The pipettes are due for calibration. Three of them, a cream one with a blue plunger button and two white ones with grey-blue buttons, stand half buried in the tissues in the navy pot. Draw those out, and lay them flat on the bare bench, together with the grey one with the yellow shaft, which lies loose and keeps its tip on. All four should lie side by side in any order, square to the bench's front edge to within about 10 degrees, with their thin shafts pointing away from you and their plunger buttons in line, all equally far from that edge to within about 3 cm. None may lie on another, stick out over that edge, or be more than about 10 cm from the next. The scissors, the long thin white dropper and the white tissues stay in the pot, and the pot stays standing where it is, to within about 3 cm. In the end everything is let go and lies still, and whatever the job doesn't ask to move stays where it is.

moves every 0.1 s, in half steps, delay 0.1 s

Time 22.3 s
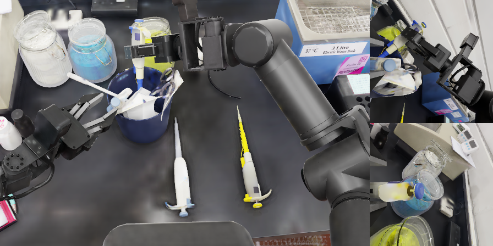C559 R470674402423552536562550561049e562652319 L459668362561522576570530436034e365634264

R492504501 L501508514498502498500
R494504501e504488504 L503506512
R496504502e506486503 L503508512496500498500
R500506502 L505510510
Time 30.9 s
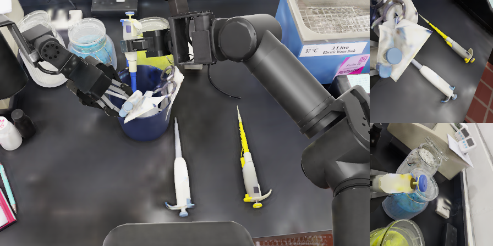C559 R465673406423552537562549561020e559643322 L468678365558581495441538429028e385628301

R498438524510500501490 L503474494500500498490
R500424520518500500490 L504446481498500498490
R500404516526500501490 L507418469496500498490
R498388504534500502490 L510394461496502496490
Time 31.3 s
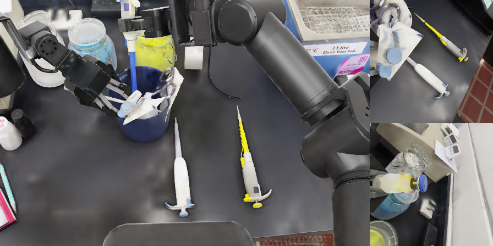C559 R465660411423548542562542566020e558637323 L468672362558581492441536427028e383625300

R499390494538500502490 L510392459496502496490
R500392478536500502490 L508388463492500497490
R501394468534500502490 L508386465490500497490e500478496
R500396460532498503490 L507382475483500496490e509480507
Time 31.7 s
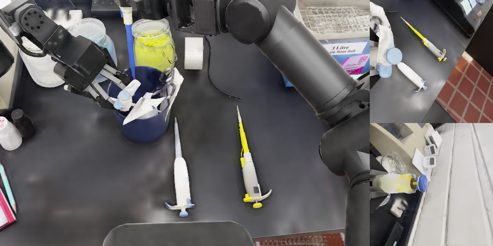C559 R465638409423535553562525574020e565635322 L469652354559579486441530425028e382619297

R499398456530498503490 L510382479479502492490
R499436474518500502490 L505410491483500494490
R501474490506500501490 L504436498491500495490
R502500502 L502456500492500497490
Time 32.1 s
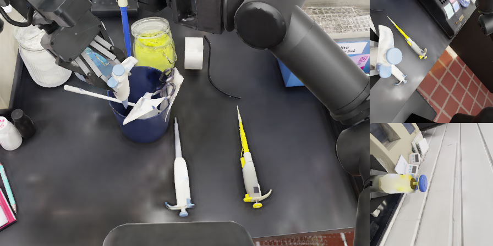C559 R465623403422525557561513578020e570634321 L470633350562575475442521421028e385614300

L502464500494500499490
L502470498496500498490
L504472498
L502476498498500498490
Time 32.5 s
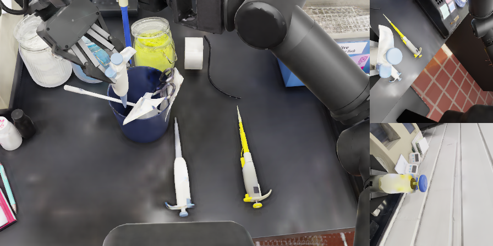C559 R465623403422525558562513578020e570634321 L470628350562573472442518420028e386613301

L502476498496500496490
L502476498
L502476498498502498490
L502482498
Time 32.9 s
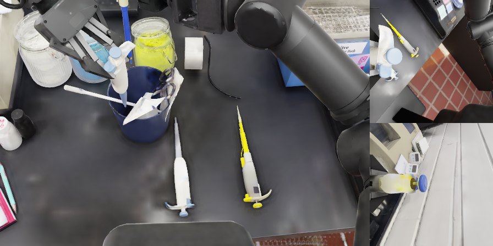C559 R465623403422525558562513578020e570634321 L470625350563572469442515420028e387611301

L502488498e502484496
L502490498e499486494
L500492500
L502492500
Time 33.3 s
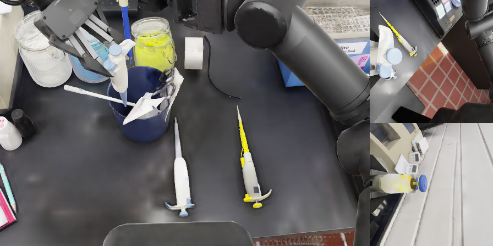C559 R465623403422525558562513578020e570634321 L470624350563571468442515420028e388610301

L502494498
L502496498
L500496498
hold
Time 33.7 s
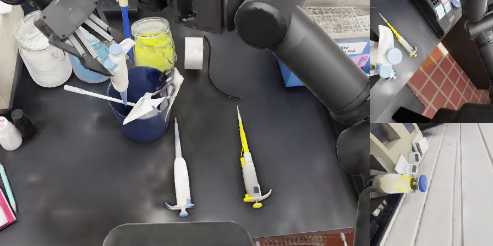C559 R465623403422525558562513578020e570634321 L471624350563571469442516420028e388610301

hold
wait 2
R511482487514492495490 L503504470501506510490
R519466474525482489490 L506508441502514520490
R518470480519488492490 L505506451502512516490
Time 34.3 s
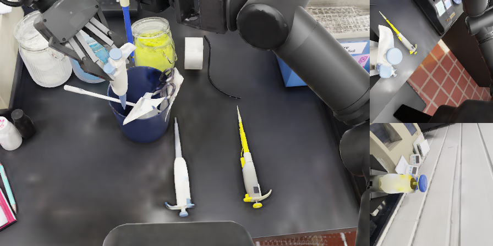C559 R467620400419523554557504582020e573632320 L471624344556575466437513423028e387608300

R518472478519488490490 L508514457502514516490
R521470470527482485490 L513526446502518520490
R520474482519490490490 L514518458503514514490
R518484480517490490490 L521528472505512514490
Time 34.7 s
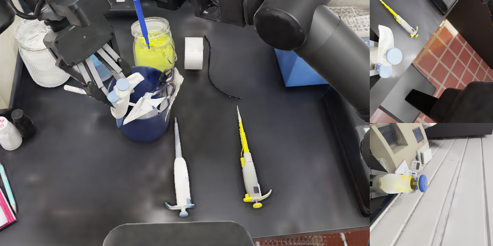C559 R470615396416521550549490586020e579629319 L473627335546581463430508429028e388606300

R521488474521486488490 L532544475508516515490
R524484479519488490490 L531544473505516514490
R526492479519488488490 L532546483507514509490e521486512
R530498475521486486490 L539556490509514509490e528488517
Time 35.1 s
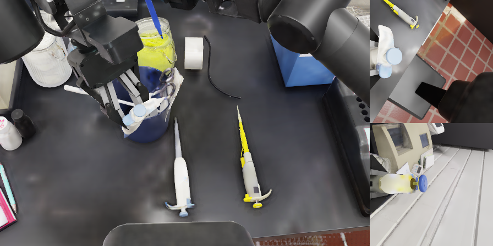C559 R474612392414522545540475588020e584627316 L478634331536586463423505437028e391605302

R528498477519488488490 L535552490509512511490
R530508477519488488490e532510481 L536554494509512509490
R538518474521486488490e538516476 L538560500511512509490
R536518478517488490490 L534556498509510507490
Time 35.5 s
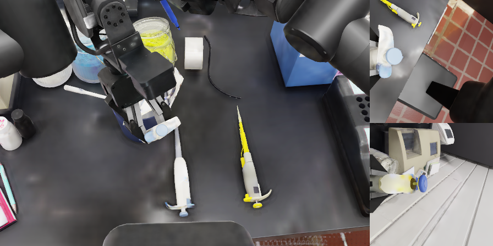C559 R480613387411524540528459587020e591627313 L486644330527591468417505444028e397603306

R538526478517488488490 L534556500511510507490
R542536474521486486490 L537562506515512507490
R542538480517488486490 L532558503513512507490
R542542478515488486490 L529556505513510505490
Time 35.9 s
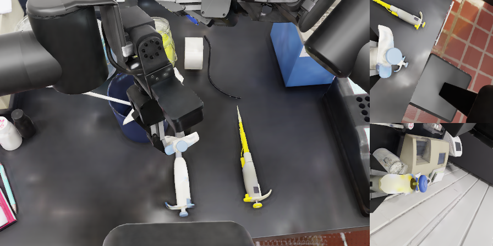C559 R489617382410526535516445582020e598629307 L493655331521594475413507451028e403604310

R546546475519486486490 L531560511517510504490
R546550477517486486490 L529558509517510506490
R544552477515486486490 L527554507517510506490
R544554477517486486490 L525552509519508506490
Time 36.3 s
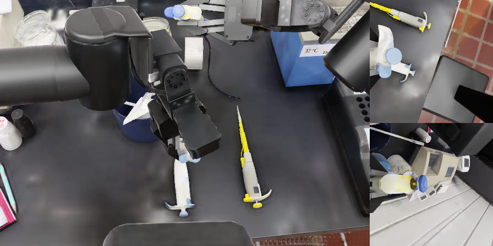C559 R497626378410531529502434575020e605631301 L499666334517597486410510458028e409606314

R546556477515488486490 L523554508517508504490e526520517
R546558477514488484490 L521550506517508504490e524520516
R546558477514486484490e517524474 L521548504517506504490
R546560479515486486490e515526474 L521546504519506504490
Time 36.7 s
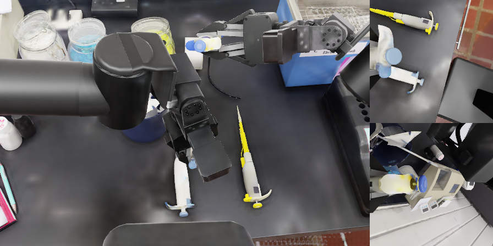C559 R507638372411539523484425564020e610634295 L505676336514599500407513465028e414608317

R529536489507494493490 L510530503510504503490
R529536489507492493490 L510528501510504503490
R536544480513486489490 L513534505519504504490
R546560479512488485490 L516542500521506504490
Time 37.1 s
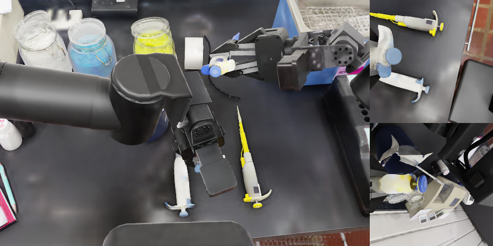C559 R513645369412542520476421557020e612637292 L507681337513599509406515468028e417608318

R529540487507494491490 L508526499512506503490
R529540485507492491490 L506524499510504503490
R534550480513486489490 L510528503517504504490
R544562479513486487490 L514534499519506504490
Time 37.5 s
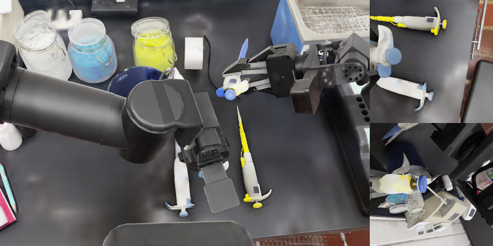C559 R520655365414549517463419546020e614638289 L510688338511597521405517474028e422608319

R529542487507492491490 L508522497512504503490e517518508
R529540485507492491490 L506522497512502503490e515522509
R534548478511486489490 L512528497516502502490
R544560477511486487490 L513534493519506504490
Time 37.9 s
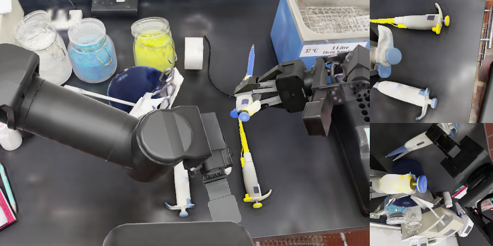C559 R526663361417554514454419537020e614639287 L511691338511595531404518477028e426610320

R529540487507492491490 L507524493512504503490
R529540485507490491490e501516492 L506522495512502503490
R534550478511486489490e499518492 L508524497517502504490e529524507
R540560478511486489490 L509530493519504504490e535530508
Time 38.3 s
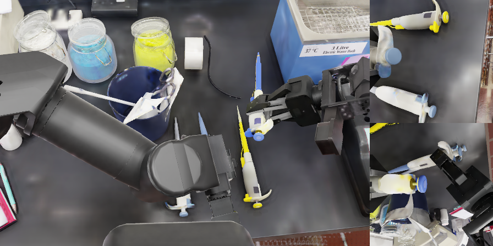C559 R533673358421560511444421527020e615641286 L513696338510591541403519482028e432611321

R527538485507490493490 L507528491510502503490
R529538485507490493490 L507524491512504503490
R534548480511486491490 L510524495518504502490
R540558476511486487490 L507530491519504504490e541532504
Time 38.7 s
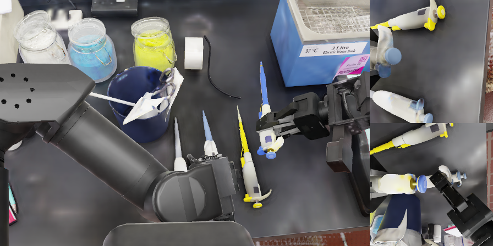C559 R540683354424565508437424515020e615643285 L515700338509586551403519486028e438615322

R527536485507490491490 L505522493513502505490e523538506
R526536483507490493490 L501532494506500503490
R534548480511486491490 L506536497508500501490
R540558476511484489490 L504544496508502501490
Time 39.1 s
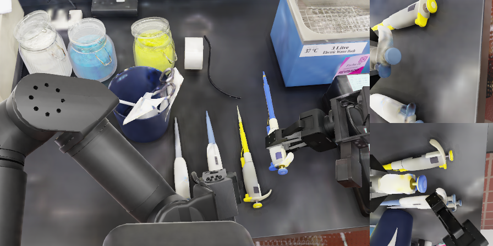C559 R546693350429570506430429504020e615644283 L516705337508580559402518489028e444620323

R526534483507490493490 L501536494
R519532486504492496490 L498526496e490548501
R519538486506492495490 L502516498e486546501
R515540486504492496490 L500520498
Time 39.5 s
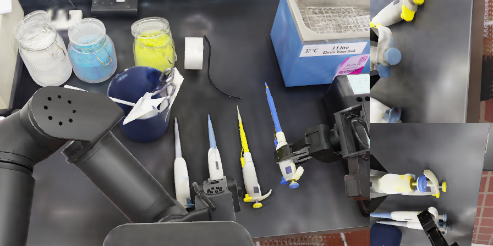C559 R553703347434575505425434493020e616646282 L517711337508579561402518490028e444629323

R511530489504494496490 L502514498
R507522491504496498490 L500510500
R505512493 L500508500e484538498
R502512498 L500504498e479544496
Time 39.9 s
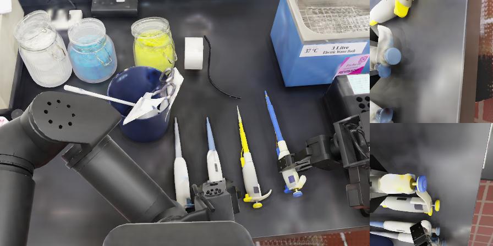C559 R555709345435576504424436489020e616647281 L517712337509578561402518491028e442634323

R500512500 L500506498
R498514498e500492504
R498512500e502490504 Le490526497
R500514498 Le485532495
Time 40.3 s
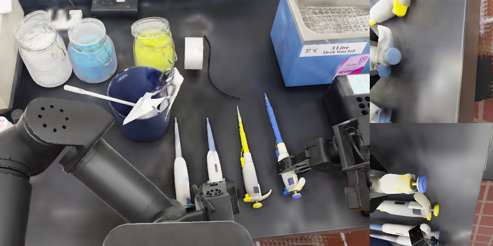C559 R555711345435576504424436489020e616647280 L517713337508579561402518490028e440638323

R500512498 L498504498
R498508498
R498504498
Le494518497
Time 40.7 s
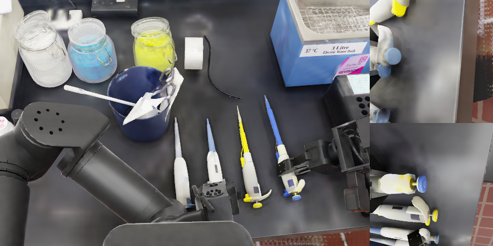C559 R555713345435576504424436489020e616647280 L517713336509579561402518490028e438641322

Le494518497
hold
hold
hold
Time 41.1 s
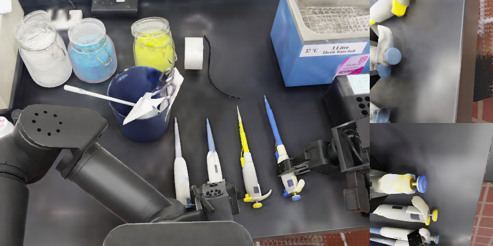C559 R555713345435576504424436489020e616647281 L517713336509579561402518490028e437642322

hold
hold
hold
hold
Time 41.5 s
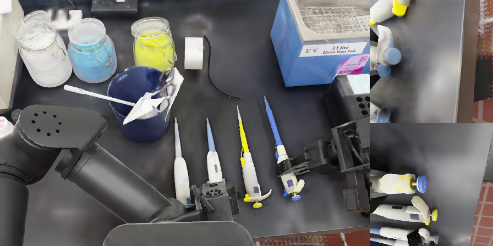C559 R555713345435576504424436489020e616647281 L517713336509579561402518490028e437643322

R500498500500498500514 L500500500500500502518
R500494500500498500513 L500500500500500502518
R498490500500500500524 L502500500500500500516
R500488500500500500516 L502500500500500500505e494518497
R520486496500500498510 L501476490e490510497
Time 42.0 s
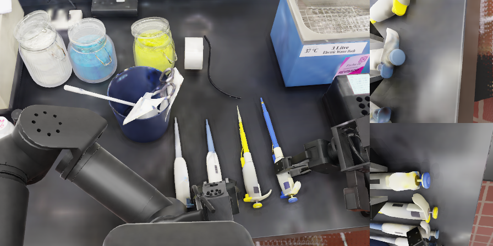C559 R555712345435576504424435489038e616647281 L517713336508579561402518490044e437642322

R537484492 L496458480
R548470493 L485436488501500492500
R550456495 L468428499505500485500
R540428498 L449424509504500479500
